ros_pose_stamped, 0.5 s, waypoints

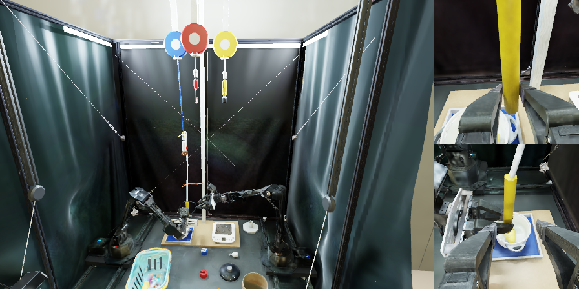R 195 24 260, 0 96 -29, 100 0 1, 48. L 188 99 174, 99 0 -11, 0 -100 2, 16. Camera -999 -168 1026, 96 6 -28, 6 -100 1
right_pose: {position: {x: 0.1948, y: 0.0243, z: 0.2595}, orientation: {x: -0.565, y: -0.571, z: -0.423, w: 0.420}}
right_gripper: {position: 0.0481}
left_pose: {position: {x: 0.1877, y: 0.0990, z: 0.1737}, orientation: {x: 0.744, y: 0.010, z: 0.668, w: 0.008}}
left_gripper: {position: 0.0162}

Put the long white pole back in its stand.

right_pose: {position: {x: 0.1909, y: 0.0996, z: 0.2460}, orientation: {x: -0.578, y: -0.563, z: -0.395, w: 0.438}}
right_gripper: {position: 0.0484}
left_pose: {position: {x: 0.1876, y: 0.0995, z: 0.1740}, orientation: {x: 0.744, y: 0.010, z: 0.668, w: 0.007}}
left_gripper: {position: 0.0000}
